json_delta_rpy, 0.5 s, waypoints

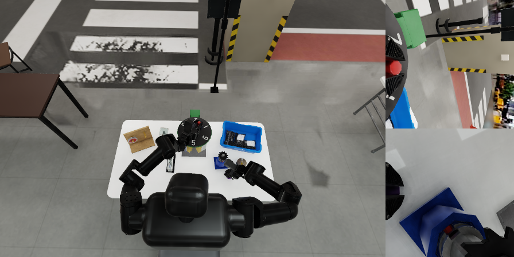R 365 -272 26, 20 38 -90, 88 -47 0, 12. L 596 -58 347, 82 -46 -34, -49 -87 1, 18. Camera -106 -16 1473, 51 0 -86, 2 -100 1

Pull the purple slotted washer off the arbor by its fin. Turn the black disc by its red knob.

{"right": {"position": {"x": -4.0, "y": -4.4, "z": 10.8}, "rotation": {"roll": 0.0, "pitch": 0.3, "yaw": 0.1}, "grip": 0.34}, "left": {"position": {"x": 2.6, "y": 4.8, "z": 0.0}, "rotation": {"roll": 0.1, "pitch": 0.0, "yaw": 0.2}, "grip": 0.14}}
